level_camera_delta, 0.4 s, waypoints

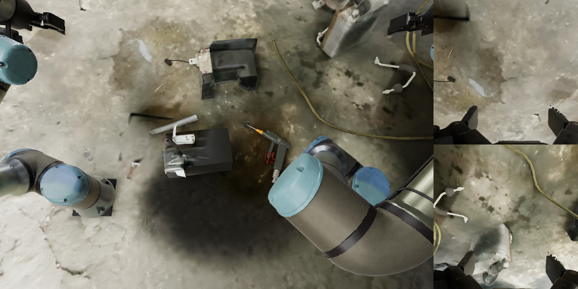R 504 543 539, 0 87 50, -100 0 0, 88. L -481 573 578, -2 88 47, -100 -6 6, 87. Camera 976, 0 93 37, 100 0 0

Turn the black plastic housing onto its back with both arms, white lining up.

L667578594498542539500
